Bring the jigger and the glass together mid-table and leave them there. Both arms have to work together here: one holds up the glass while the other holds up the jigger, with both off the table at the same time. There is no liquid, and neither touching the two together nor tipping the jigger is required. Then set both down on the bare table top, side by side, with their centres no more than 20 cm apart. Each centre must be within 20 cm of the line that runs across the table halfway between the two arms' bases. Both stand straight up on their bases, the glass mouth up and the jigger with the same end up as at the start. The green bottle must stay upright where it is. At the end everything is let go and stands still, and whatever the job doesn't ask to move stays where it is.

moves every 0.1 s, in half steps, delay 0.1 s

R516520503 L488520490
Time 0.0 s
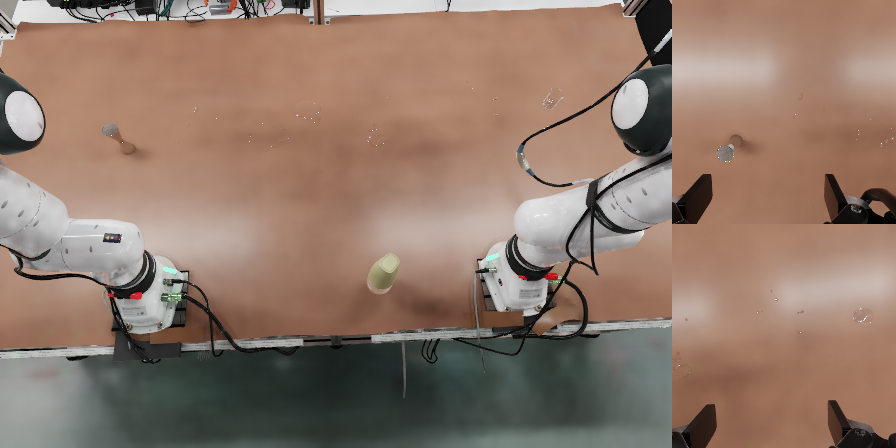C570 R632660453496600501600504495089e631611336 L365663453501600501600499506089e367613335

R532538507500498500500 L477538479
R550558512 L465554471
R563572515500496498500 L460558462
R569576517 L458554454
R569578515 L460550448
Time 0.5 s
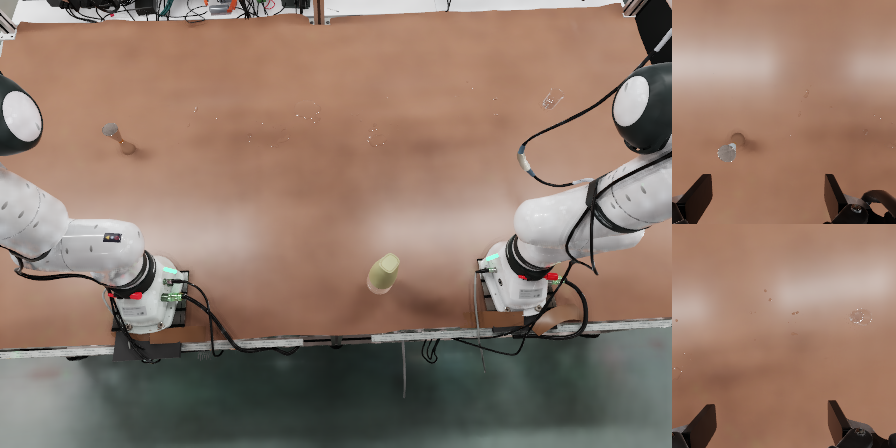C570 R638668454496600500600504495089e632612337 L361672451501600499600499507089e366612333

R569576515502494498500 L462550448
R567574515502494496500 L464550448
R568572513502494496500 L464552450
R568572513502494496500 L464552450
R570572513502494496500 L462552452
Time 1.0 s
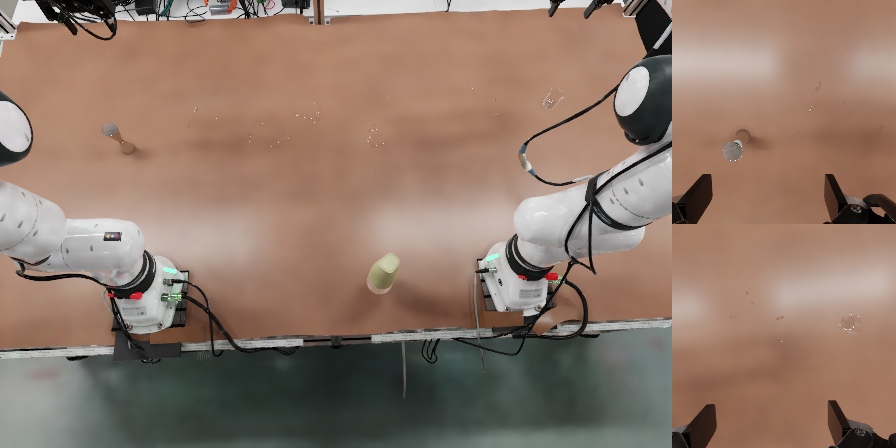C570 R649683457496600500600504497089e634612340 L354683445502600499600498507089e366611327

R569574515500494496500 L462552452504504502500
R569576515500496496500 L462552454504504504500
R567576515500496494500 L462552454504504504500
R567576517500494494500 L462552456504504504500
R567576515502494494500 L462552456504504504500
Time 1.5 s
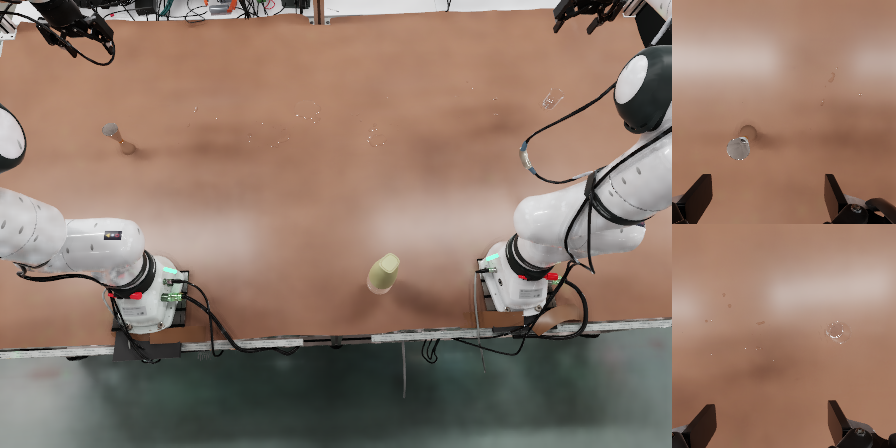C570 R661697459496600500600504498089e636613345 L348695439502600499600498507089e365610323

R567576515502494496500 L462552456504504504500
R568576513500494496500 L462552458504504504500
R566576513500494496500 L464552458506504504500
R561578515500494496500 L464552460506504504500
R559580516502496496500 L466552461504504504500
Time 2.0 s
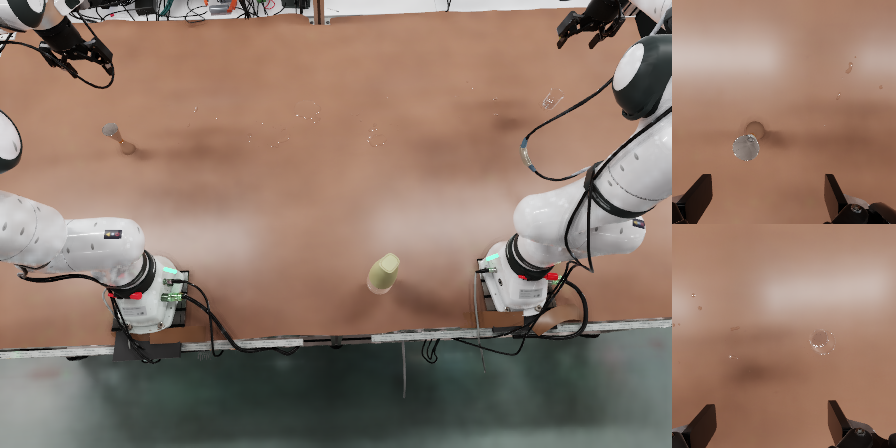C570 R672712461497600499600503500089e638616351 L342707433502600499600498507089e364610321

R557582514 L468554461504504504500
R557582514502496498500 L467554463504504504500
R554582512500494498500 L469556467504504504500
R549584514 L471558469504504504500
R547584516 L471560471504504504500
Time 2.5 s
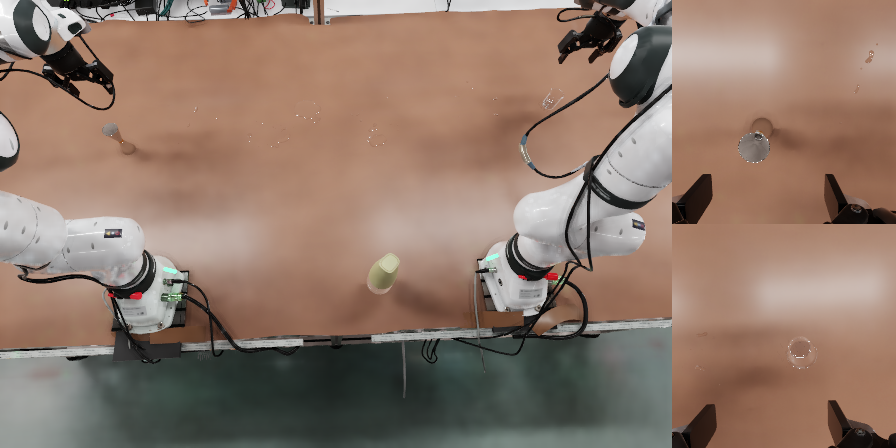C570 R682728463499600499600501501089e642620359 L337720428502600499600498507089e363610320

R541586516 L473562475504506504500
R535582515502496500500 L475562481502506504500
R529572515 L477558487502504504500
R523560515 L478552493502504504500
R515536515 L482536497502504504500
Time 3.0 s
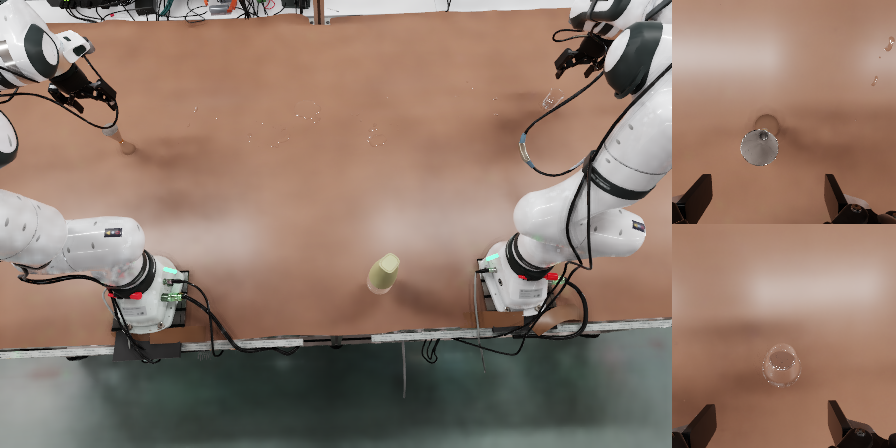C570 R688745464501600498600499503089e645625367 L334731423502600500600498507089e363610321

R509528514504496502500 L486532499500504504500
R507522514504496502500 L486528499
R505520514506498502500 L488528502502504504500
R505520514504498504500 L486528501502504504500
R506522512 L488526500
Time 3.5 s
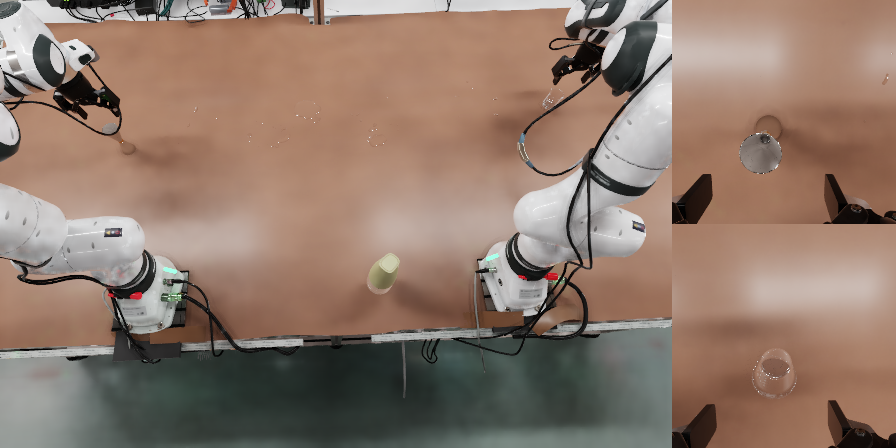C570 R690751464501600498600499504089e646627370 L333737423502600500600498507089e362611324

R504520512 L488524500
R503520514506498504500 L488522500
R503518514506498504500 L488522500
R501514514506498504500 L488516500
R500508512 L488512502
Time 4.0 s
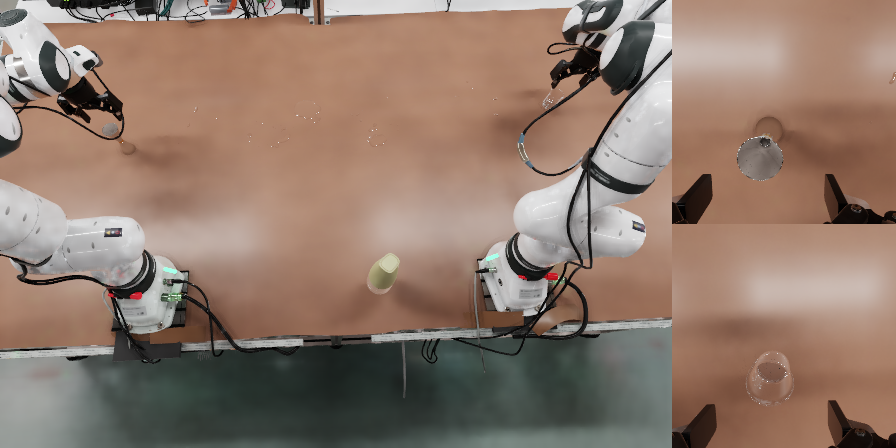C570 R691755464502600498600498505089e647629372 L333741423501600499600499507089e362611326

R498502512 L488506502
R498500512 L490504502
R498498512 L490502502
R500498510 L490502502
R500500506 L492502502
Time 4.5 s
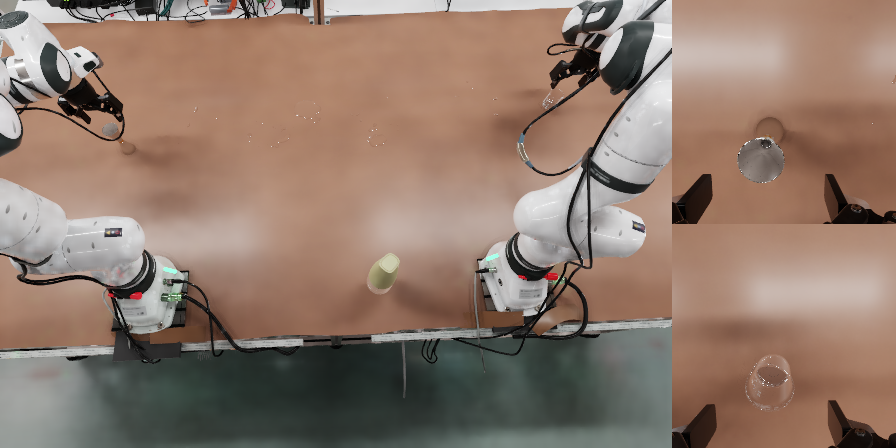C570 R691756465501600499600499506089e647629372 L332741423501600500600499506089e362611327

R500500506 L494502500
R500500504 L496502500
hold
hold
hold
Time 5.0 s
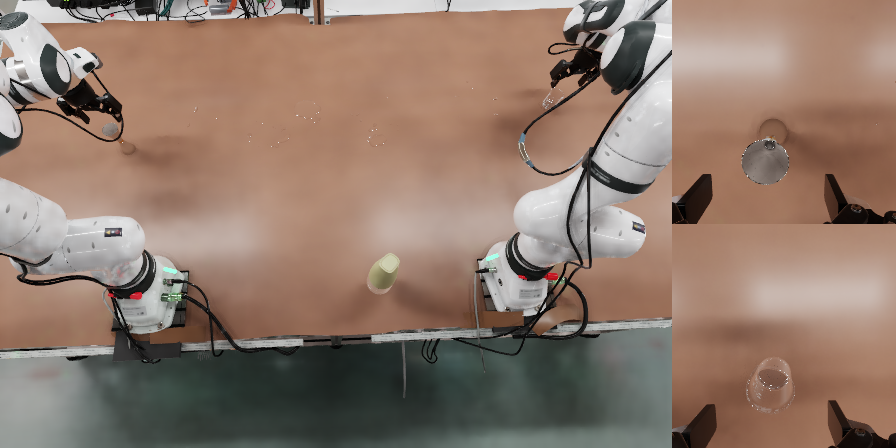C570 R691755466500600500600500506089e648629372 L331742423500600500600500505089e362611327

hold
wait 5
R494522496 L494522500
R490546494 L490546500
R490568494 L490568498
R492582494 L494582498
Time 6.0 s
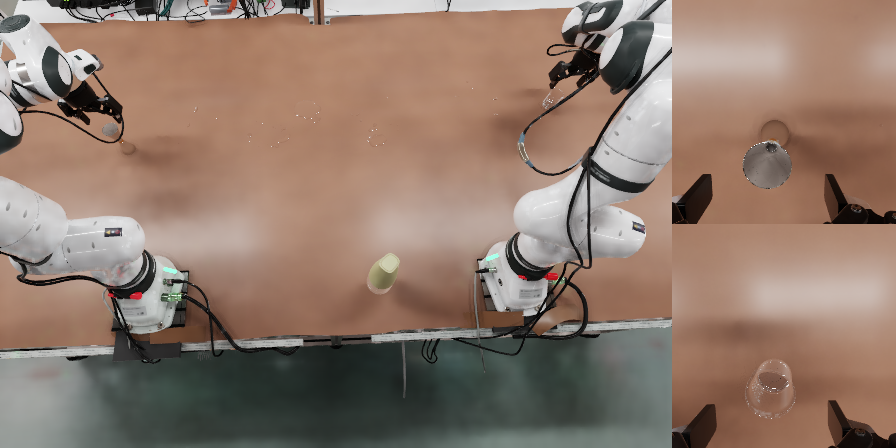C570 R691757466500600500600501506089e648630373 L331743423500600501600500505089e361611328

R494572494 L498572500
R496556494 L502556502
R496530494 L504530504
R496508496 L506510504
R496496496 L508498504
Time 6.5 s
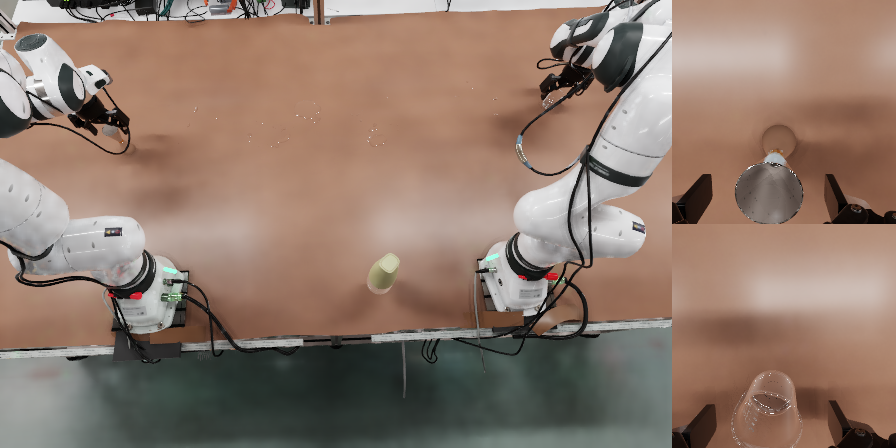C570 R690770465500600499600500506089e649635378 L329756422498600499600502504089e360614337

R496492498 L508494504
R496492498 L508494504
R496492498 L508494504
R496492496 L508494504
R496494494 L506494504
R496494494500500500460 L504494504500500498460
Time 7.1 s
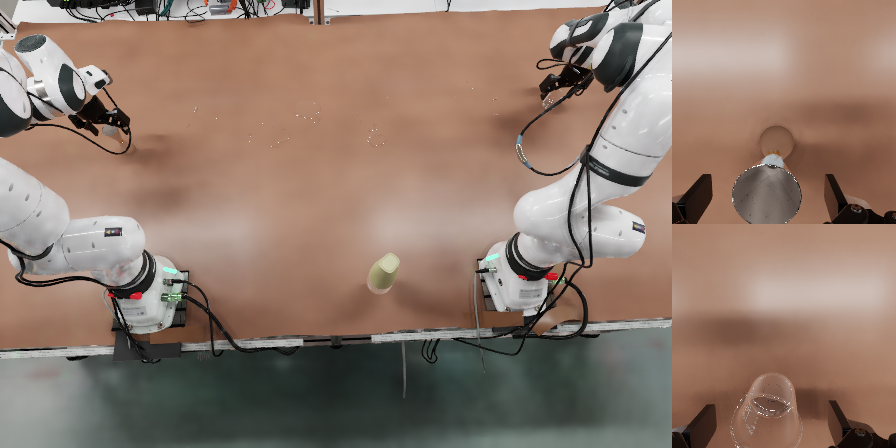C570 R690771466500600500600500506089e649636378 L329757422500600500600500505089e360614338

R496494492500500500460 L504494502500500500460
R496494492500500500460 L502496500500500500460
R496496492500500500460 L504498498500500500460
R496498494500500500460 L504498498500500500460
R498500496500500500460 L504498498500500500460
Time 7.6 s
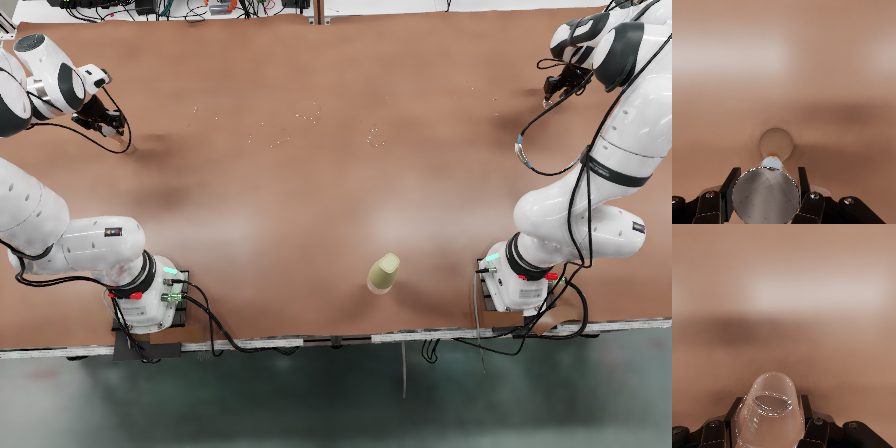C570 R690770465500600500600500506049e649635378 L329756423500600500600500505049e360614338

R500500498500500500460 L504498498500500500460
R500500500500500500460 L504498498500500500460
L504498498
L502498498
hold
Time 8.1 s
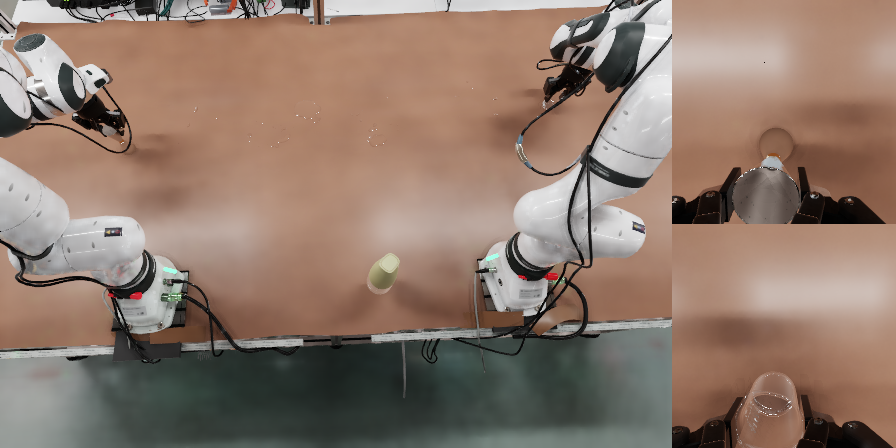C570 R689770465500600500600500506049e649634377 L330756423500600500600500505049e360614337

hold
R502480502 L500478496
R502460502 L500458496
R502436502 L500436496
R500420498 L500420496
R500412494 L496410498
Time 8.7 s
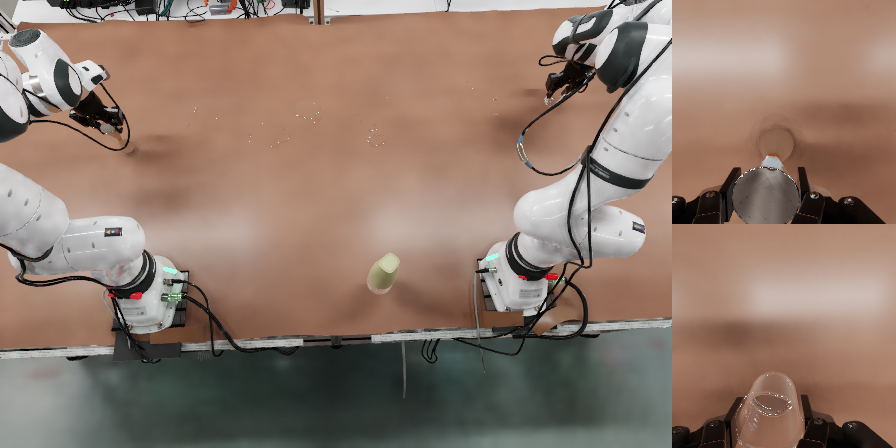C570 R689765466500600501600500506049e648633375 L330751423501600501600499505049e361613334

R500412492 L494410498
R502438490 L490436498
R506466490494502498490 L488466498
R508492490494502498490 L486490497496498506490
R510506488492502496490 L484502499494498506490
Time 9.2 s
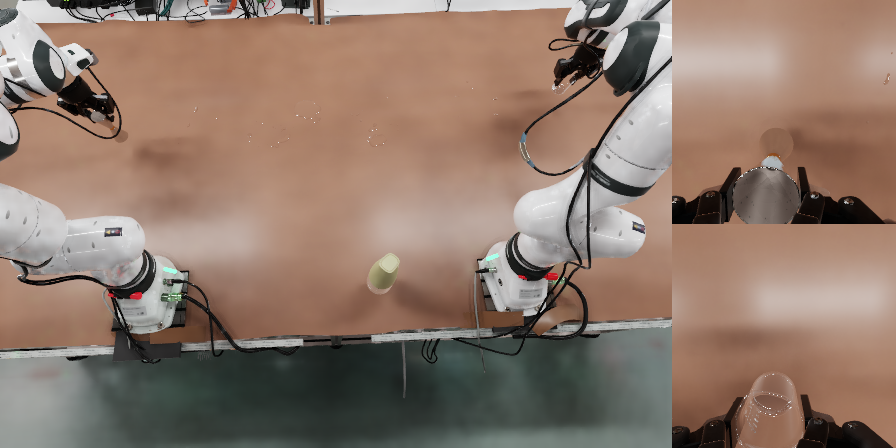C570 R688751466498600503600501506049e647627370 L332738423503600502600497504049e362611324

R510508490492502496490 L484506499494498506490
R510506490494502496490 L482504501496498506490
R510506494494500496490 L484504503496498506490
R508504498496500496490 L486504505
R506504500 L490504506
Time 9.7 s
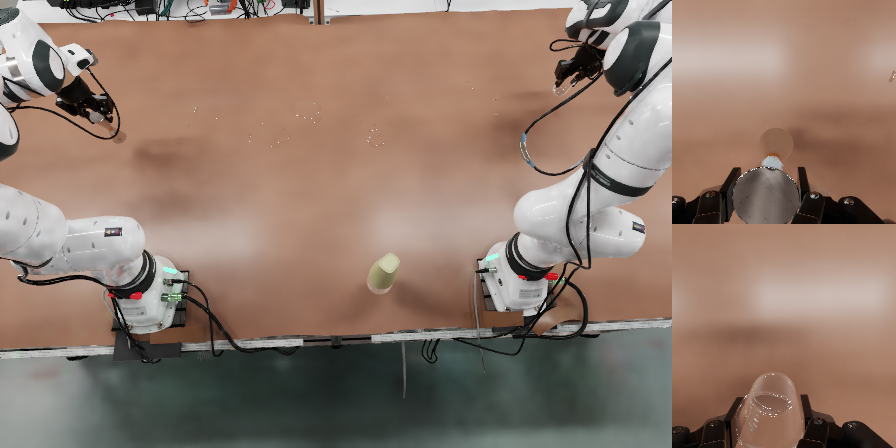C570 R689752465498600501600502506049e647627369 L331738422501600501600499505049e362611324

R504504504 L494506506
R502504506 L496508504
R502504506 L498506502
R504502506
R504500506
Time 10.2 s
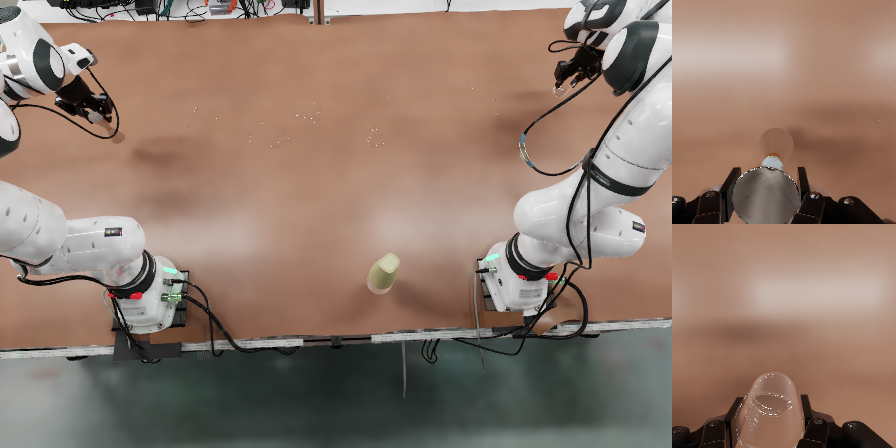C570 R689752464500600500600500506049e646627370 L330738422500600500600500506049e362611325

R504500506
R502500504
hold
hold
hold
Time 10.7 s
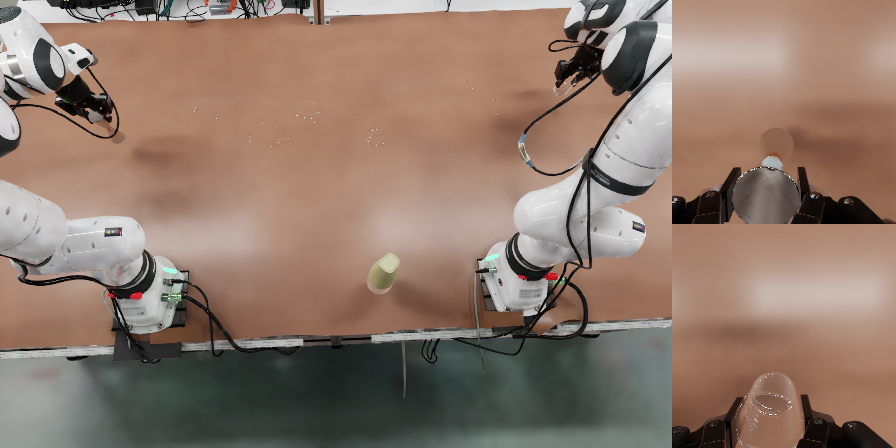C570 R689752465500600500600500506049e646628370 L330739423500600499600500506049e362611326

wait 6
R474498495 L526498501
R450498490 L552498504
R423498485 L574498505
R401498478 L586498504
R393494472 L588498498
R415488471 L566498493
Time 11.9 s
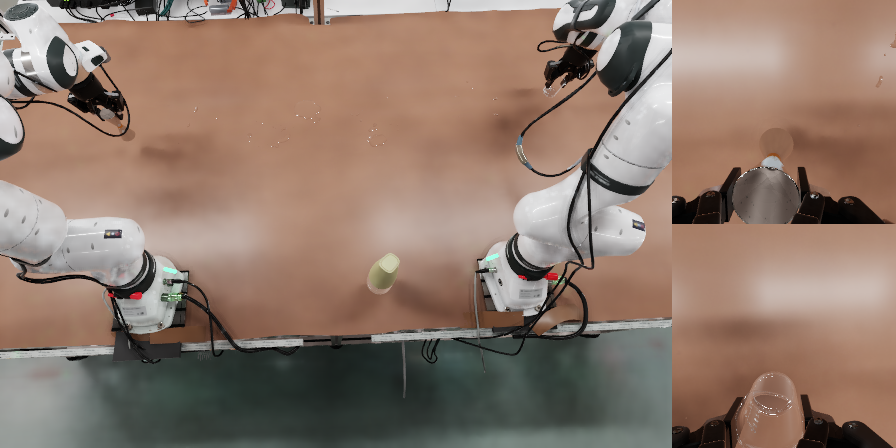C570 R680754465499600498600501505049e644627370 L339739425500600499600500505049e363611326

R419484469 L562498491
R419484467 L564496491
R411486466 L574498491
R425486469 L562498491
R421488469 L566498491
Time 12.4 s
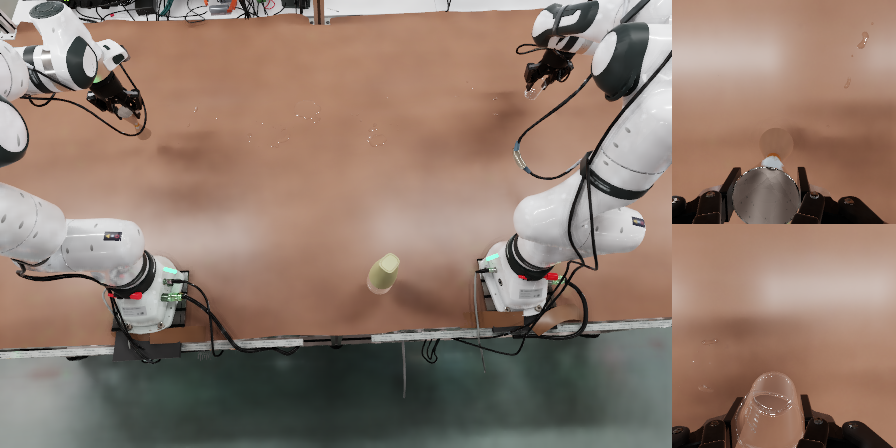C570 R664754463499600498600501505049e639624367 L351739426499600499600501505049e365611326

R417488469 L568498491
R409488468 L576498493
R425488471 L564498493
R423488469 L566498493
R421488469 L568498493
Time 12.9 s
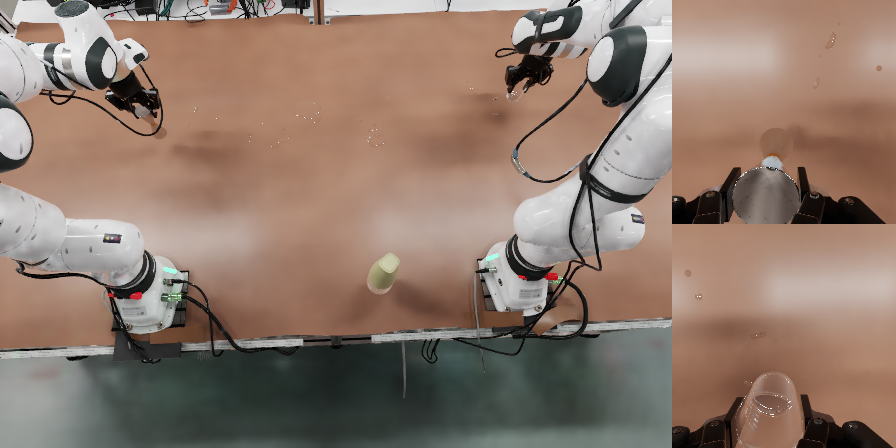C570 R649754461499600497600501505049e635622364 L363739427499600499600501505049e367611326

R413488466 L576498493
R429488471 L564498495
R425486471 L566498497
R423486471 L570498499
R415488469 L578498501
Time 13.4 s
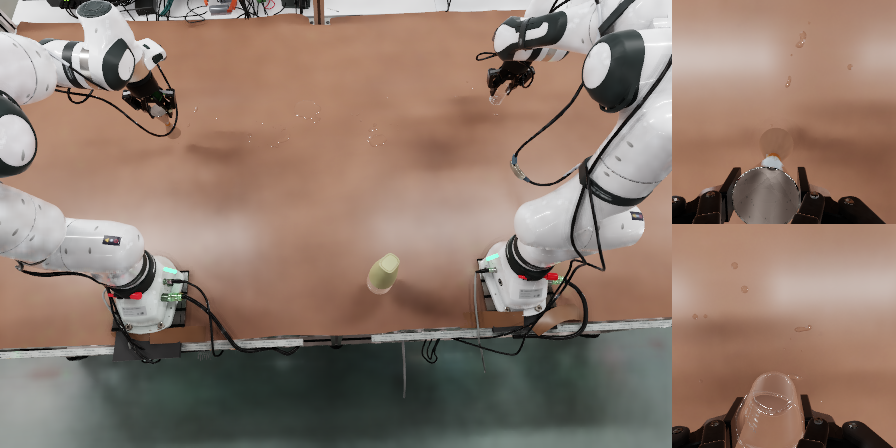C570 R634754458500600497600501505049e631621362 L375739427498600499600502504049e369611325

R431488471 L566498503
R427488469 L570500505
R425488469 L574502507
R417488469 L582504509
R433488473 L570506509
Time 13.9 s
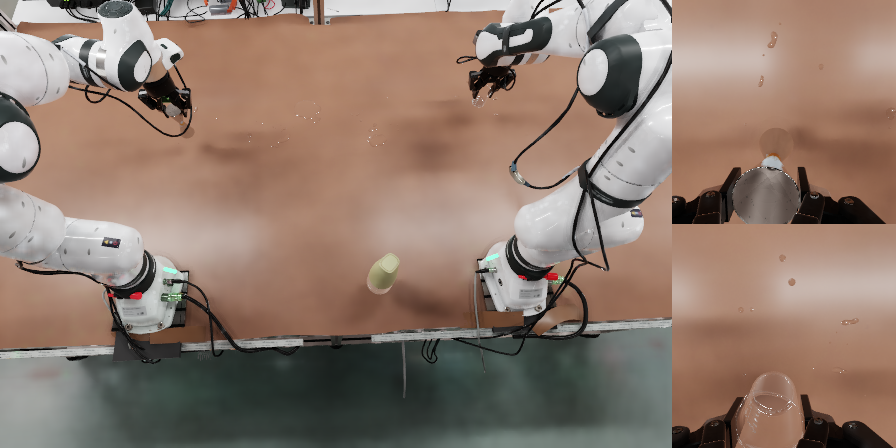C570 R621754456500600497600500505049e628620360 L385738427498600500600502504049e370611325

R429490471 L574508511498498494490
R427490471 L576512511496498494490
R417490471 L584514513496498494490
R433488473 L574514511496498494490
R431488473 L576514511496496494490
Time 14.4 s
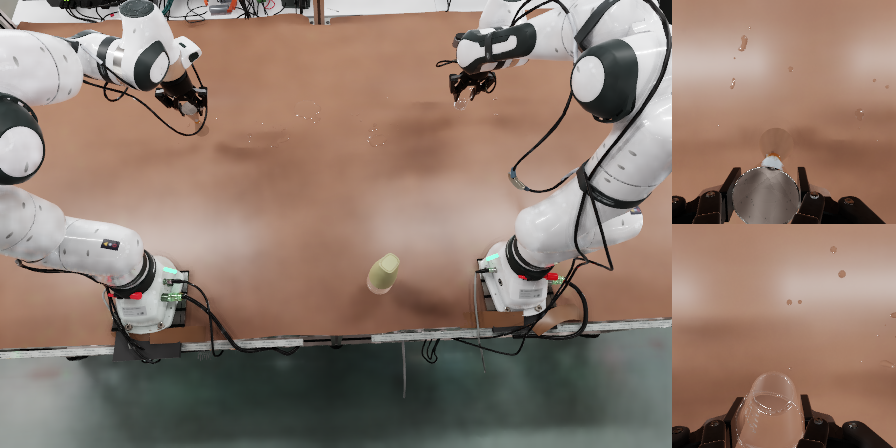C570 R604754453500600497600500505049e624620360 L398737428498600502600502504049e372611327

R429488475 L578514511496496496490
R419488475 L586514513496496496490
R435490477 L572514511494498496490
R429490479 L574514511494498496490
R427490483 L574514511494498496490
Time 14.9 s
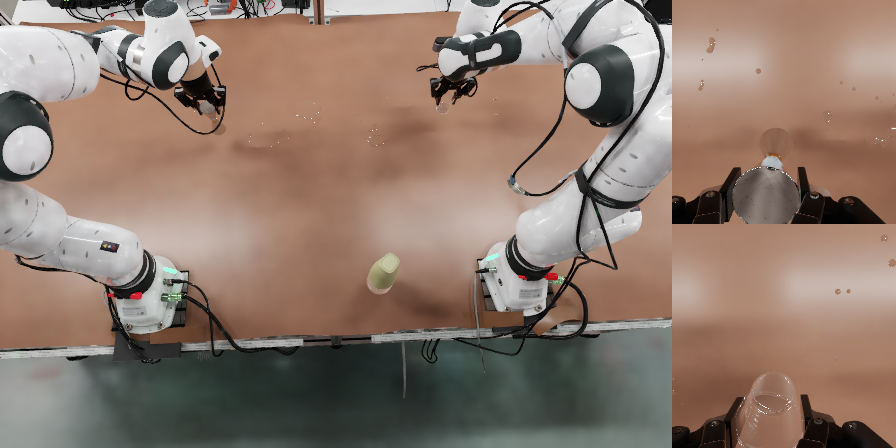C570 R589754449500600498600500505049e621620359 L411737429499600503600501504049e375612330

R417490485 L582512511494498496490
R430490489 L570512509494498498490
R426494489 L572514509494498498490
R422498489 L574514509494498498490
R412502488 L580514511
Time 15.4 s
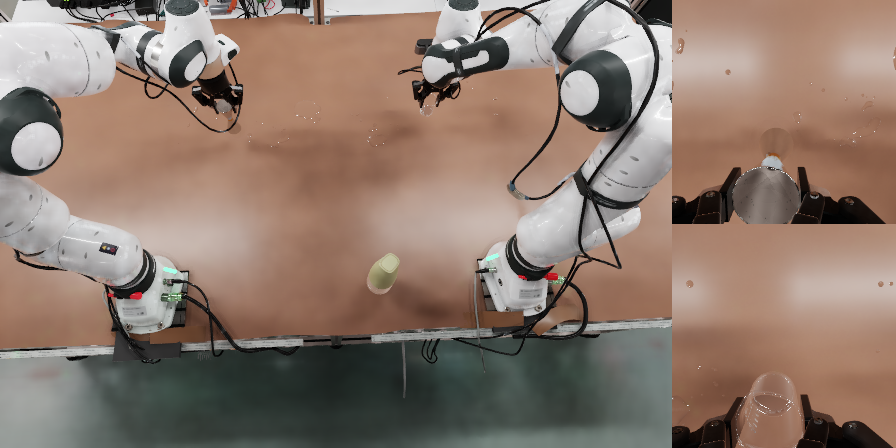C570 R575752446500600499600500505049e617620358 L423737430500600502600500505049e377613334

R428504491 L566514511
R424506491 L568514511
R422506491 L570514513
R412504488 L578514513
R426504491 L566514511
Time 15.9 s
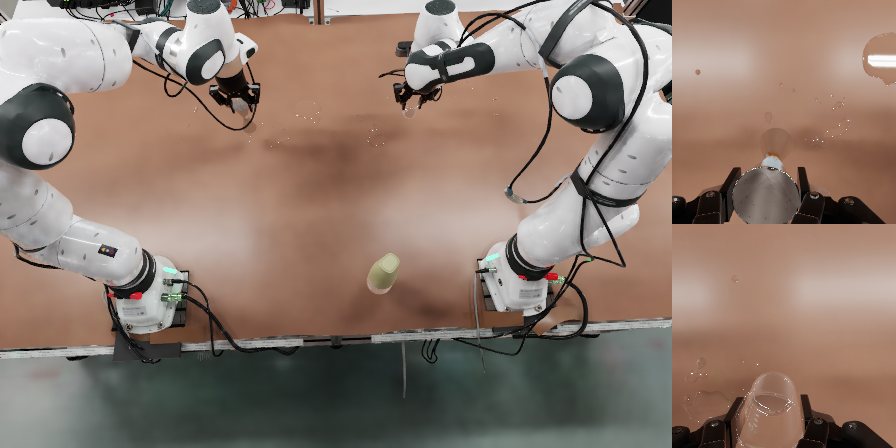C570 R561752444500600500600500505049e614621359 L435737431500600502600499505049e380615338

R422504491 L568514511
R420504491 L570514511
R410504488 L578514513
R426504491 L566514511
R422506491 L570516511
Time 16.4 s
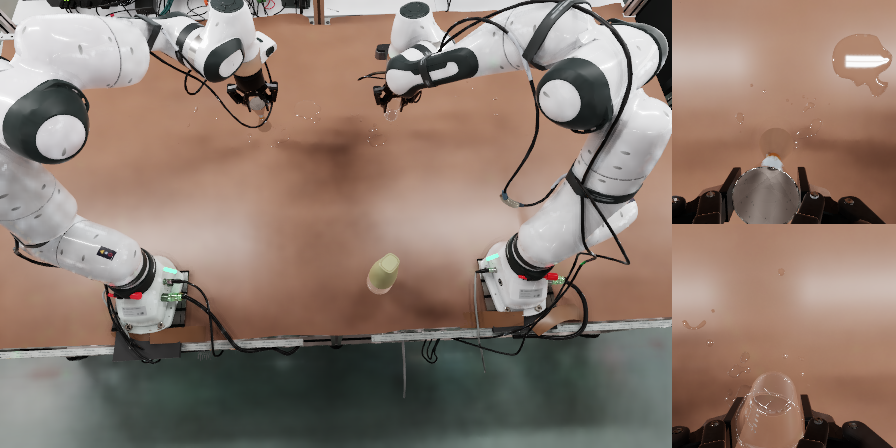C570 R546752441500600500600500505049e609624361 L447737432500600502600499505049e384617343

R418506491 L574516513
R408504488 L580514513
R424504491 L568514511
R420508491 L576520511
R418512491 L582524513
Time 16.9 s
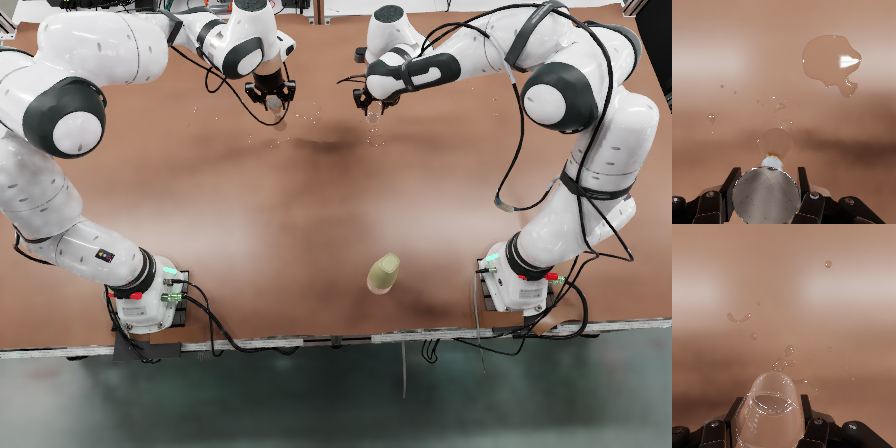C570 R533752439500600500600500505049e604627363 L458737433500600502600500505049e388620347

R418514491 L584526513
R420534491 L584546511
R424554491 L580566511
R446550496 L558562510
R464558501 L540570512
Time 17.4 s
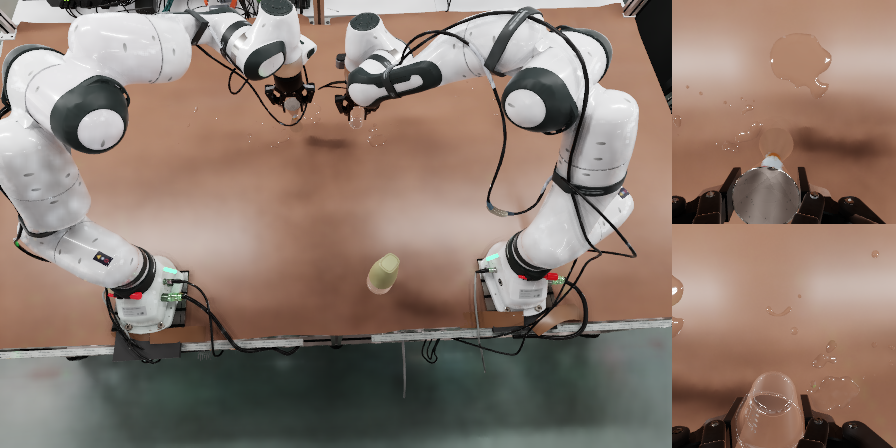C570 R519756436501600500600499505049e597633367 L471741433500600502600500505049e394626354

R476562505 L527572513
R484558507 L517570513
R488556508 L516566511
R488542506 L514554509
R488532506 L514544509
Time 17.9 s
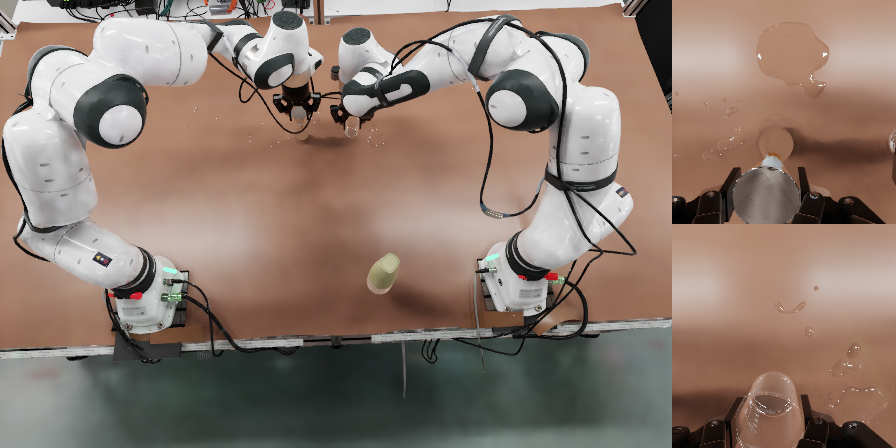C570 R516767436501600498600499505049e593638371 L474752434499600500600501505049e398631359

R488516506 L512530508
R488508506 L512522508
R490506504 L512516508
R490506504 L512514508
R490506504 L512514506
R490506504 L512516506
